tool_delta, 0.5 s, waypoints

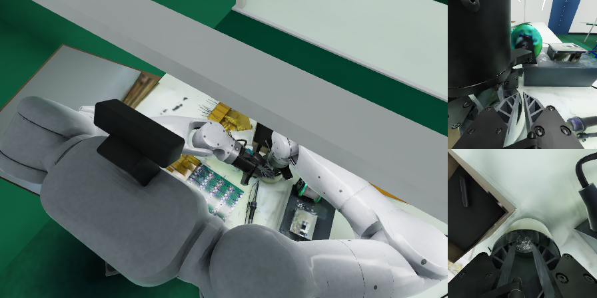R 166 786 294, -4 100 6, 37 7 -93, 24. L 155 763 248, 82 48 -31, -35 0 -94, 7. Camera 820, 0 91 42, 100 0 0

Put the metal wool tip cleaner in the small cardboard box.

R499499504500500500476 L500500500500500500493
